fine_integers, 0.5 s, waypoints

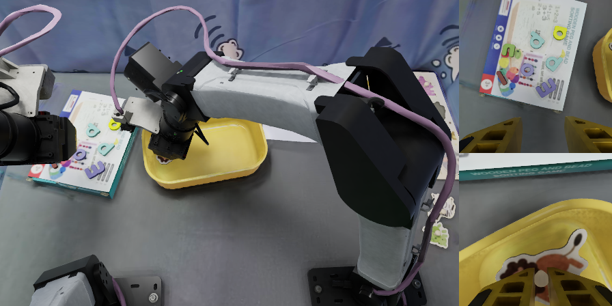R 271 124 59, 10 32 -94, 96 -28 0, 9. L 216 276 187, 42 0 -91, 1 -100 1, 32. Camera -25 33 625, 44 -5 -90, -5 -100 3
27096,12418,5852,-23244,-17477,-4060,865,21624,27551,18730,30654,169,6723,3212

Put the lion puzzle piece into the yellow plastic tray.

26885,12183,3113,-23262,-17507,-3918,0,21683,27599,18812,30663,124,6875,3267
